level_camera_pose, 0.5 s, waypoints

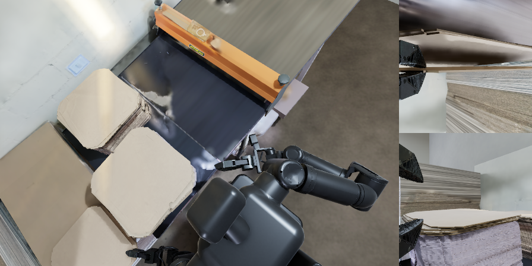R -60 948 131, -99 0 -12, 0 100 0, 59. L -556 1200 -273, -99 7 9, -6 -100 1, 4. Camera 1259, -13 95 30, 99 14 0
R485737283401500488500600500059 L361800182401507509494400501004

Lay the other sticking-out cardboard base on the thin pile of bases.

R485737283401500488500600500060 L360799183403523509477403502031
